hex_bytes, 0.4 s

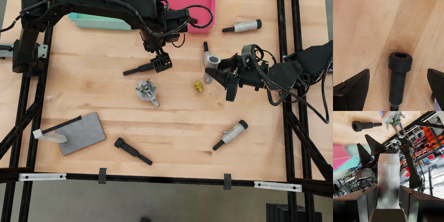R 127 668 254, -91 28 30, -40 -48 -78, 30. L -28 811 354, 10 99 -5, 34 -8 -94, 57. Camera 884, 0 98 20, 100 0 0

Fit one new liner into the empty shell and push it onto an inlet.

800800800800800800FFF7EB8418217E180B8BB469
